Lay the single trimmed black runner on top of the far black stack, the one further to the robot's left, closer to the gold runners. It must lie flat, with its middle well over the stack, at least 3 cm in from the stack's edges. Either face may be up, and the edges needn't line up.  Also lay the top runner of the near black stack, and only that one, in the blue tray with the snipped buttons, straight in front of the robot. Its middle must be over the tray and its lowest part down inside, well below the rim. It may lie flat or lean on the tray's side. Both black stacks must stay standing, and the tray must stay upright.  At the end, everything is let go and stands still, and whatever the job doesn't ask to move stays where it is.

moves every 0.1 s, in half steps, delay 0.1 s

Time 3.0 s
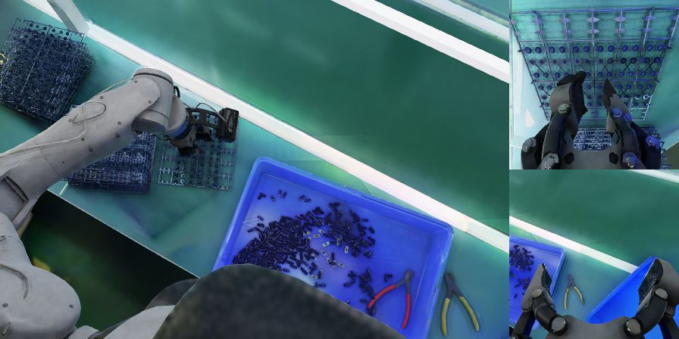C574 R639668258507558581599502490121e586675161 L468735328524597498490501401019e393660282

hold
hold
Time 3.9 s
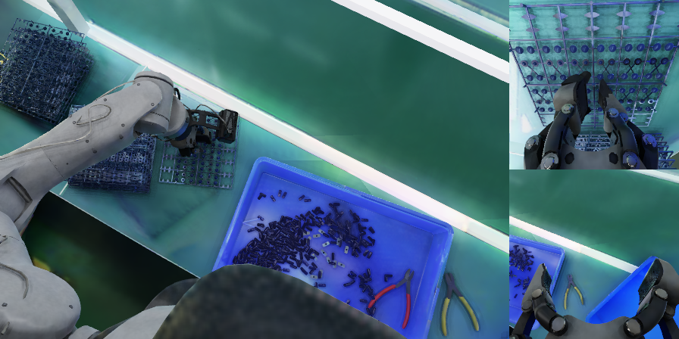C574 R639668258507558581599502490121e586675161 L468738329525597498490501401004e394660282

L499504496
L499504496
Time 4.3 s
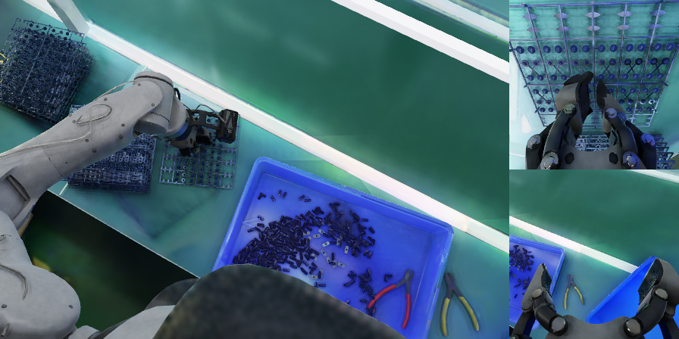C574 R639668258507558581599502490121e586675161 L468738329525597499490501400004e393659282

L499482496
L500460498
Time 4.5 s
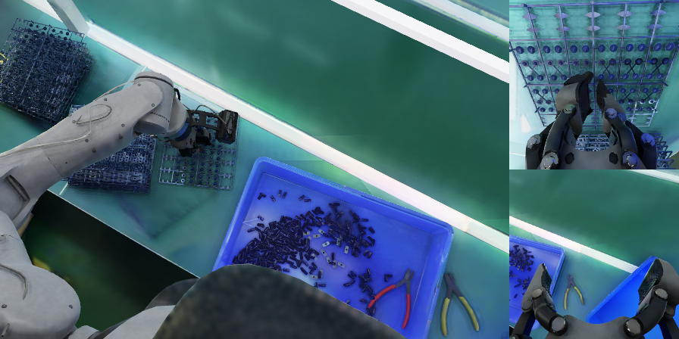C574 R639668258507558581599502490121e586675161 L468738328524597498490500401004e393659282

L501440504
L503454510
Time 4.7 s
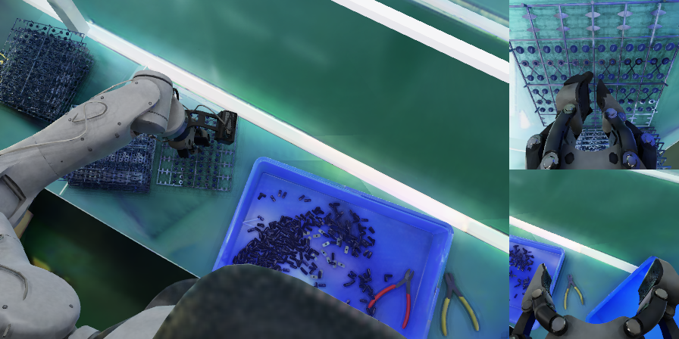C574 R639668258507558581599502490121e586675161 L468733327524597497490499401004e392657283

L503482508
L504496502
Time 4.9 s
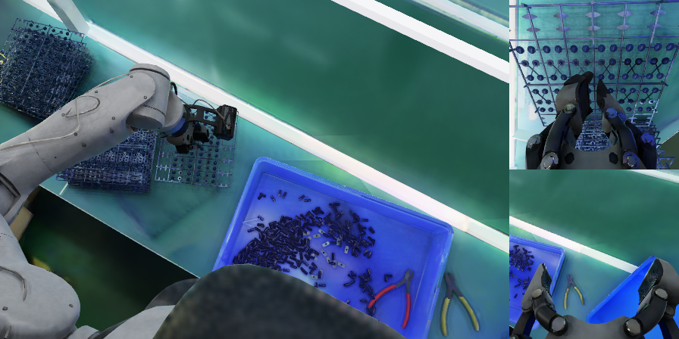C574 R639668258507558581599502490121e586675161 L468731328524597498490500401004e391656283

L504496502
L504496502
L504496502
L504496502
L502496500
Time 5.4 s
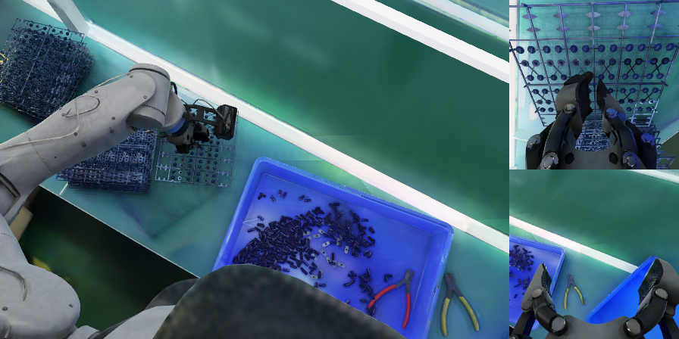C574 R639668258507558581599502490121e586675161 L468730329524597498490501401004e391656283

hold
hold
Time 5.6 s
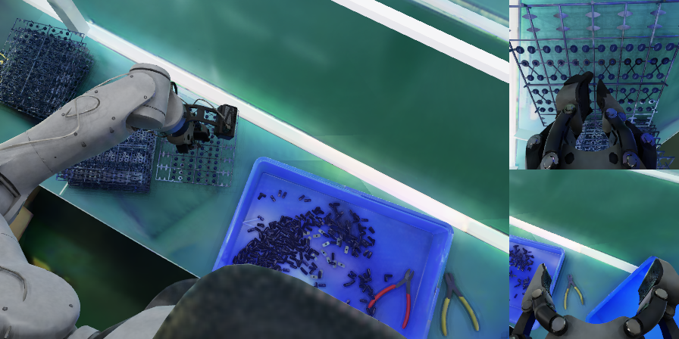C574 R639668258507558581599502490121e586675161 L468730328524597498490501401004e391656283

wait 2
L500470500
L500440500
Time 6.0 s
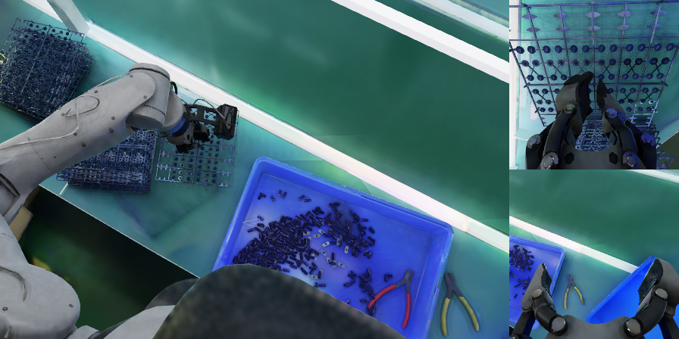C574 R639668258507558581599502490121e586675161 L468728328524597497490500400004e390655283

L499404508
L499386506
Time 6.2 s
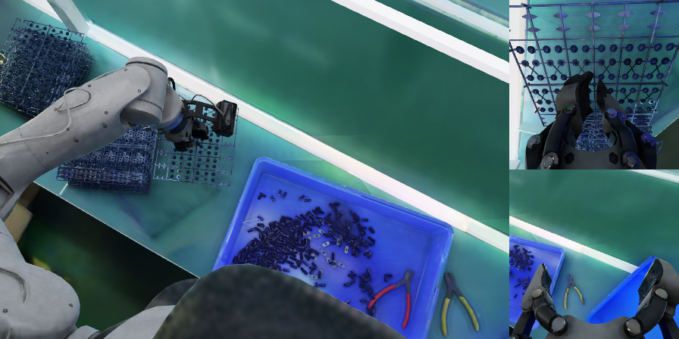C574 R639668258507558581599502490121e586675161 L468720328524597497490499400004e389651284

L490404513e481438520
L480434516e480440514
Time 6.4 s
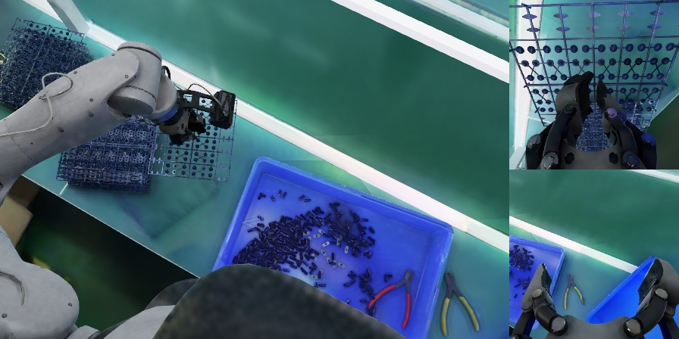C574 R639668258507558581599502490121e586675161 L468709329526597498490500401004e387646286

L457460523502492502498
L446470527500484502498
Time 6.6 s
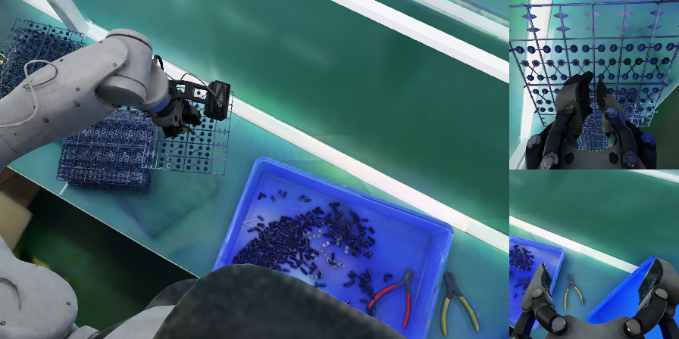C574 R639668258507558581599502490121e586675161 L464704330525597498492500400004e384641286

L435482532500476502498
L430492531500470502498e466448480
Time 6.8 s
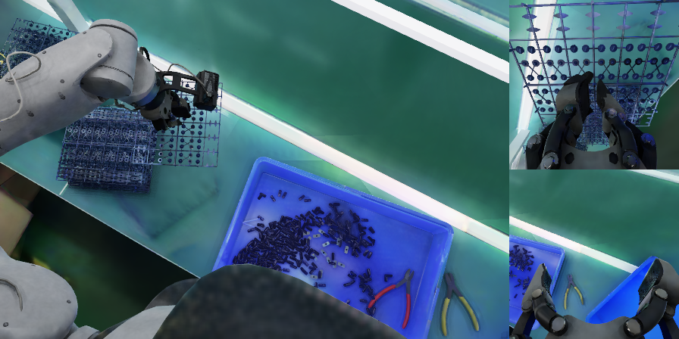C574 R639668258507558581599502490121e586675161 L458702334525597500500500400004e381636285

L428500529500468502498e469448478
L426506531500466504498
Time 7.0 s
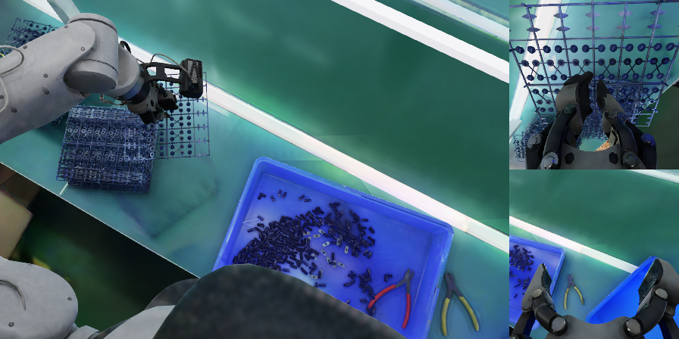C574 R639668258507558581599502490121e586675161 L452701337525597504512501401004e378631283

L428508529500464502498
L430508529500464502498
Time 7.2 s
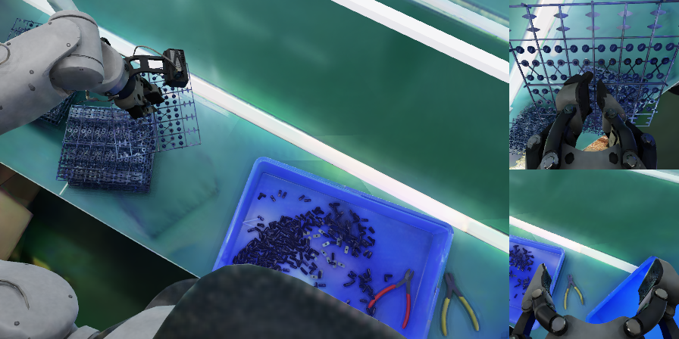C574 R639668258507558581599502490121e586675161 L445702340524597507525501403004e376627281

L426508529500462504498
L428508529500460502498
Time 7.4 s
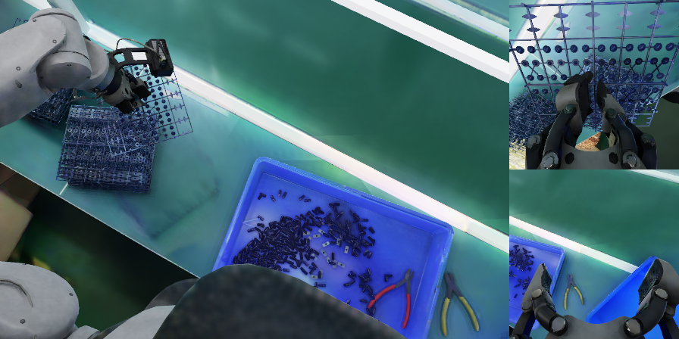C574 R639668258507558581599502490121e586675161 L438702344523597510538501408004e374623279

L432508526500464502498
L437508522498466502498
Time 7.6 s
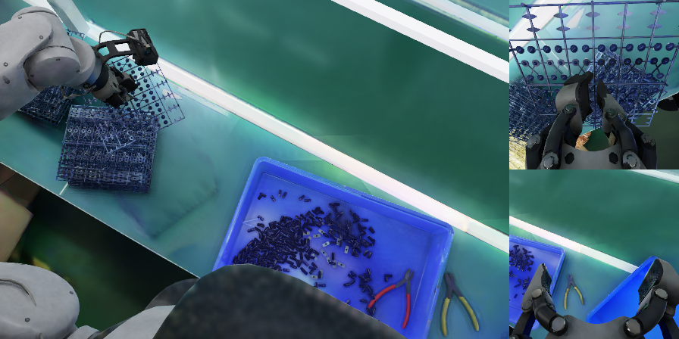C574 R639668258507558581599502490121e586675161 L432702347521597514550501414004e373620277

L441508521498468502498
L441508523500468502498
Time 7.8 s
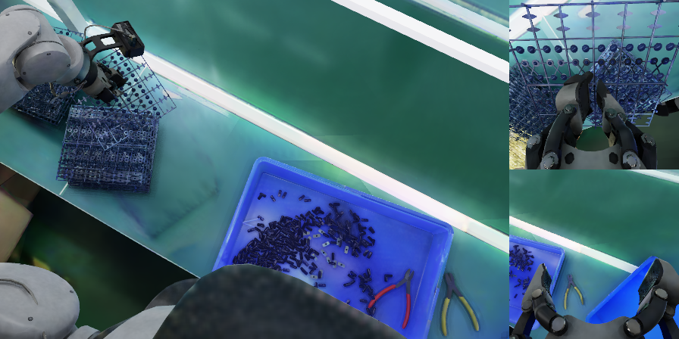C574 R639668258507558581599502490121e586675161 L426703349519597516560501420004e373618277

L436508524500464502498
L430508526498462502498
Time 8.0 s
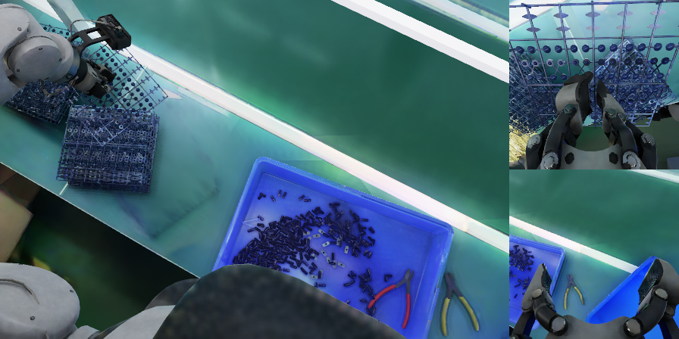C574 R639668258507558581599502490121e586675161 L420703352517597518570501429004e372617276

L428508527498462502498
L428508527500462502498
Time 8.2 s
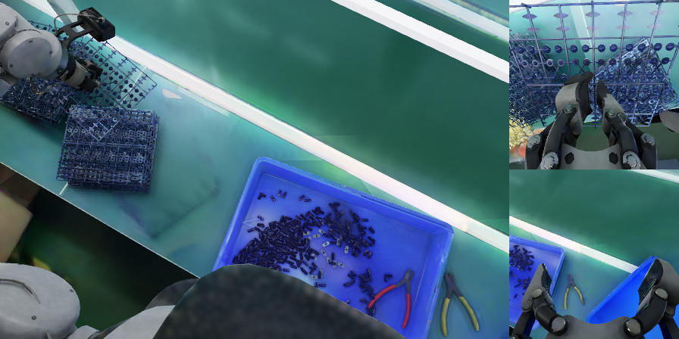C574 R639668258507558581599502490121e586675161 L413703355514597520579501439004e372616276

L428510527500466502498
L428510527500468502498
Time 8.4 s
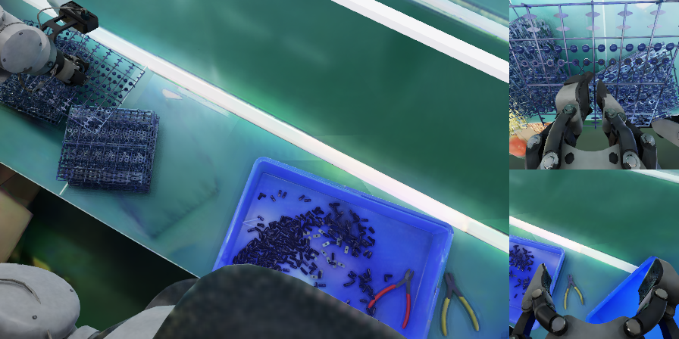C574 R639668258507558581599502490121e586675161 L406704359511597522586501450004e372616276

L430510527500470502498
L434512526498474502498
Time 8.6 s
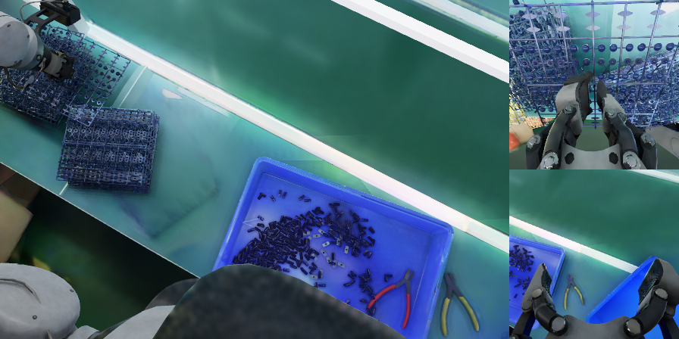C574 R639668258507558581599502490121e586675161 L399704362508597523591502459004e372617276

L434512526498474500498
L438510530500484498498
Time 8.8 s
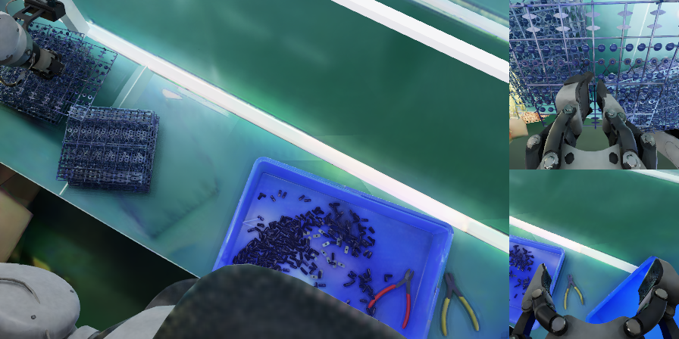C574 R639668258507558581599502490121e586675161 L392706364506597523595502468004e373619277

L436512530
L438514530
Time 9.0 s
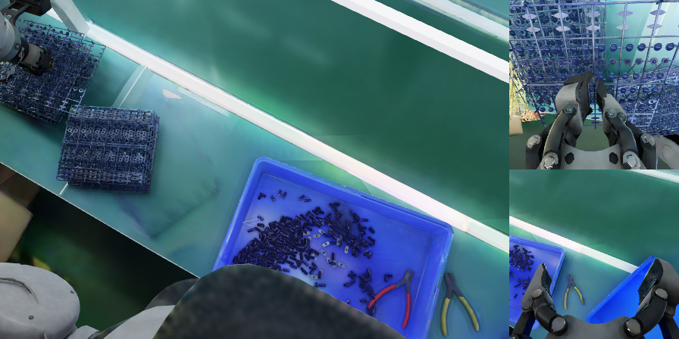C574 R639668258507558581599502490121e586675161 L385707367506597523595502469004e374622278

L461510519
L472510515
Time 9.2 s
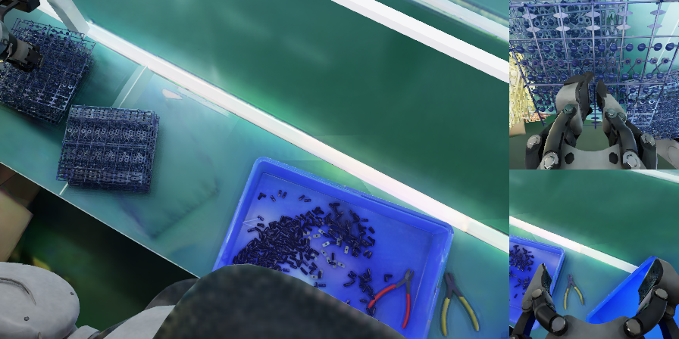C574 R639668258507558581599502490121e586675161 L381708370505597523596502470004e375625279

L472514515
L470516514e515538512
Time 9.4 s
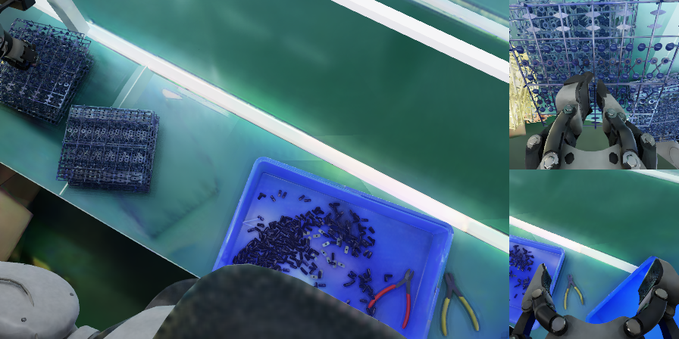C574 R639668258507558581599502490121e586675161 L377709371505597523595502470004e376627280

L478512513e513534510
L489510505
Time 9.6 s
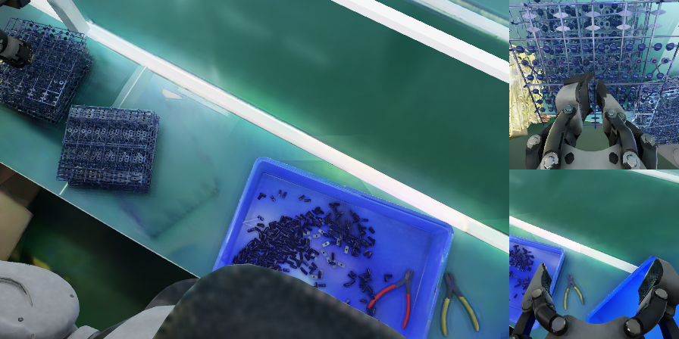C574 R639668258507558581599502490121e586675161 L375710373505597524595502470004e377630281

L494512501
L494514503
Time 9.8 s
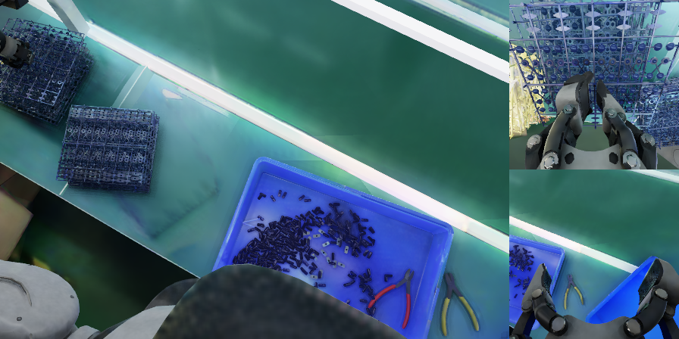C574 R639668258507558581599502490121e586675161 L374711373505597523595502470004e378632282

L494516503
L496514503
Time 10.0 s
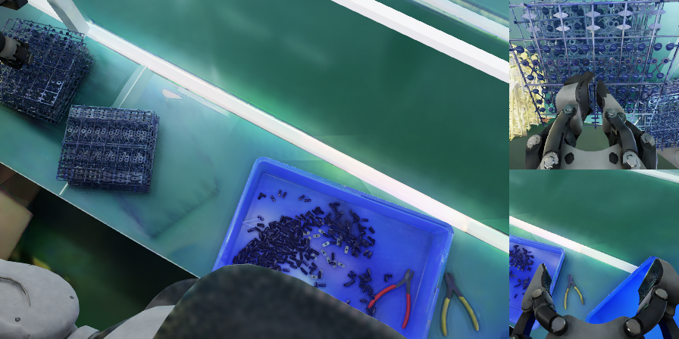C574 R639668258507558581599502490121e586675161 L373712373506597524596502470004e378633282

L496514501
L496514501
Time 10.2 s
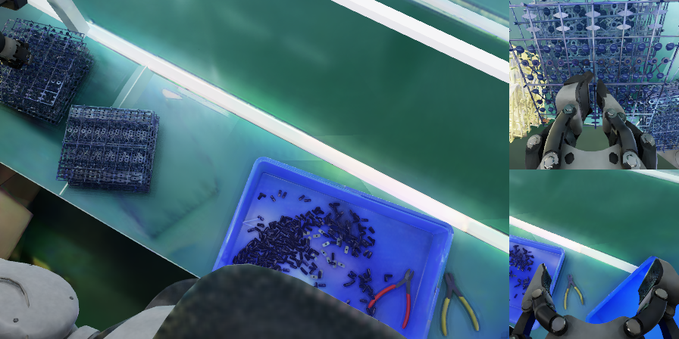C574 R639668258507558581599502490121e586675161 L373713374506597524596502470004e379634283

L498510500
L500508500
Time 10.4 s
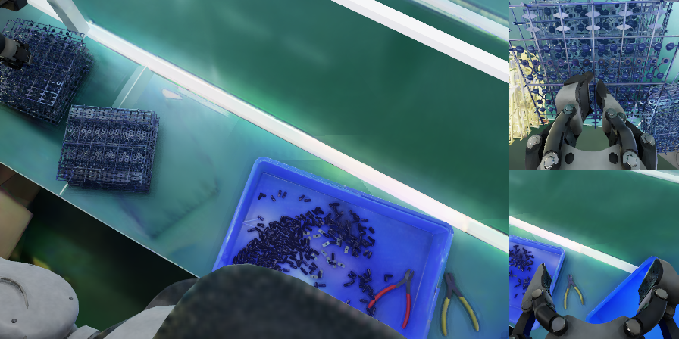C574 R639668258507558581599502490121e586675161 L372714374506597524596502471004e379634283

L500508498
L502508498500502502516
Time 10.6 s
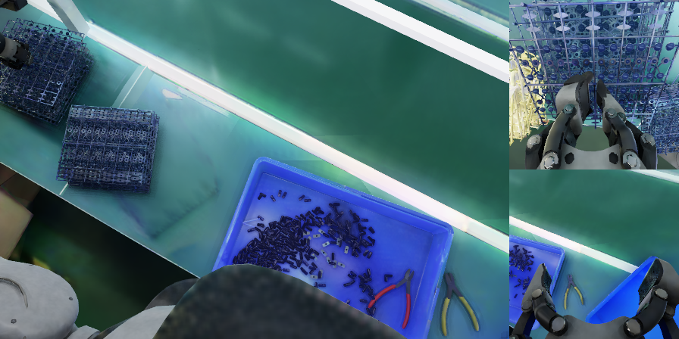C574 R639668258507558581599502490121e586675161 L372714374506597524596502471004e380634283

L500508498500502502516
L500506496498500500512
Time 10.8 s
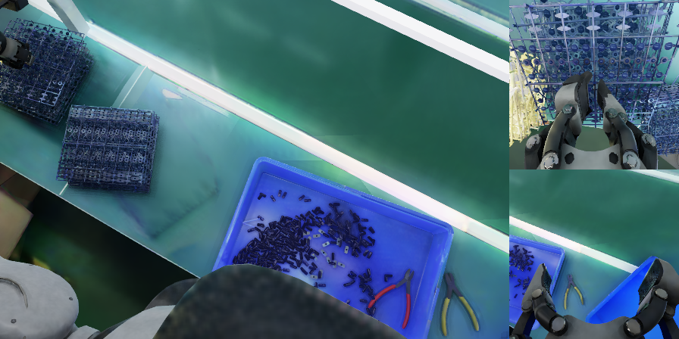C574 R639668258507558581599502490121e586675161 L373714374505597524595502470016e380635283

L499506496
L500506496
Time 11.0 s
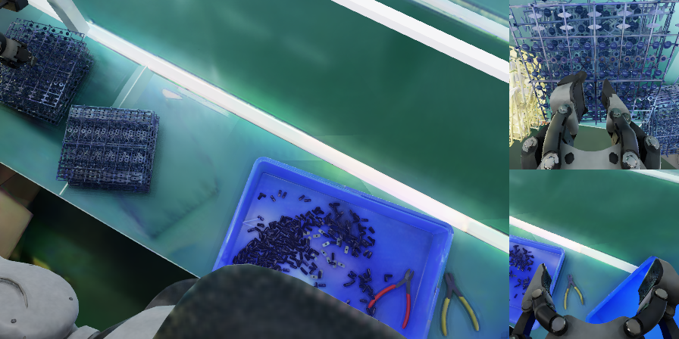C574 R639668258507558581599502490121e586675161 L372714374505597524596502471018e380635283

L502504498
hold
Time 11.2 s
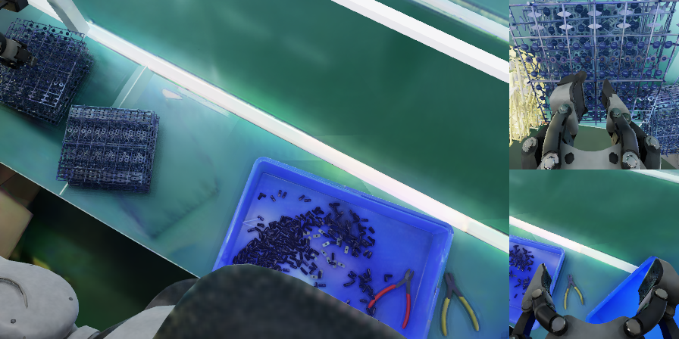C574 R639668258507558581599502490121e586675161 L372714374506597524596502470018e380635283

hold
hold
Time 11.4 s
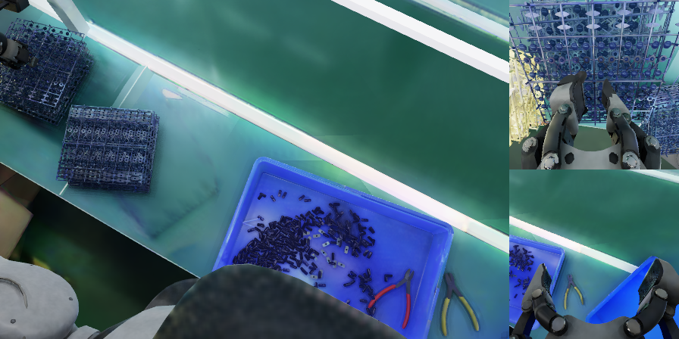C574 R639668258507558581599502490121e586675161 L372715374506597523595502470018e380635283

L500484496
L503466494
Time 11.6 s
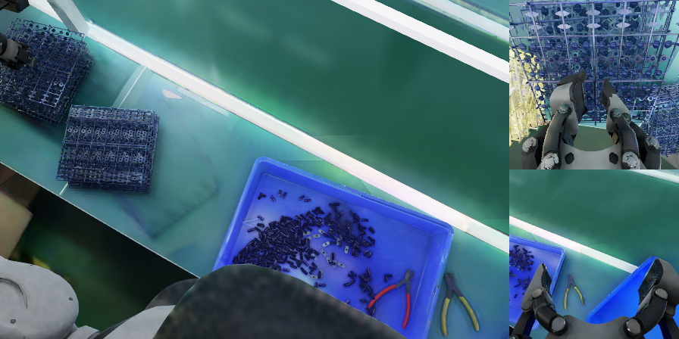C574 R639668258507558581599502490121e586675161 L373714373506597523595501470018e379634283

L519462478
L535470460502496502500
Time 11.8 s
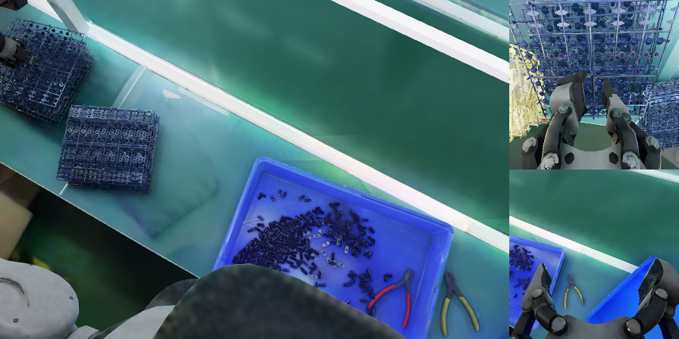C574 R639668258507558581599502490121e586675161 L375710372506597524596501471018e377629281

L543490445500496502500
L542504439496496503500
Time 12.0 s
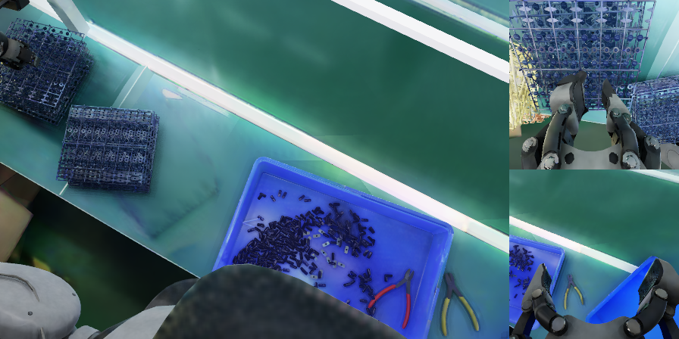C574 R639668258507558581599502490121e586675161 L380708368506596526596501474018e374622277

L542510435496494503500
L546506439498494502500
